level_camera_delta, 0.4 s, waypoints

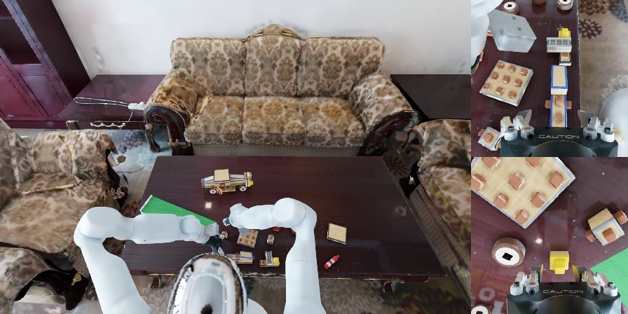R -65 1226 709, -23 86 45, -89 0 -45, 49. L -61 1158 501, 53 85 3, 3 2 -100, 74. Camera 1262, -2 71 70, 100 3 0

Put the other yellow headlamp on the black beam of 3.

R495518510500500501501 L500500500500500500501
